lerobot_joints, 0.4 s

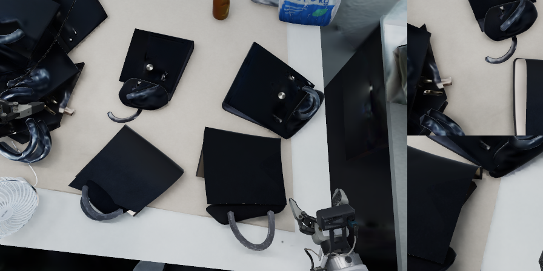R joints -128 -72 105 -136 -70 -16 18, 345 -245 193, 90 30 -31, 33 -94 3, 108. L joints 81 -43 -122 -106 21 -28 -73, 460 434 343, 75 -33 -57, -41 -91 -1, 121. Camera 240 8 909, 29 4 -96, 14 -99 0
{"right_j1.pos": -128.3, "right_j2.pos": -72.3, "right_j3.pos": 105.0, "right_j4.pos": -135.9, "right_j5.pos": -69.5, "right_j6.pos": -16.3, "right_j7.pos": 18.2, "right_grip.pos": 90, "left_j1.pos": 81.3, "left_j2.pos": -43.3, "left_j3.pos": -121.7, "left_j4.pos": -106.0, "left_j5.pos": 20.5, "left_j6.pos": -28.5, "left_j7.pos": -72.6, "left_grip.pos": 100}

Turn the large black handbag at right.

{"right_j1.pos": -129.6, "right_j2.pos": -60.2, "right_j3.pos": 115.5, "right_j4.pos": -133.3, "right_j5.pos": -58.0, "right_j6.pos": -30.1, "right_j7.pos": 23.5, "right_grip.pos": 73, "left_j1.pos": 81.3, "left_j2.pos": -43.3, "left_j3.pos": -121.7, "left_j4.pos": -106.0, "left_j5.pos": 20.5, "left_j6.pos": -28.5, "left_j7.pos": -72.6, "left_grip.pos": 100}
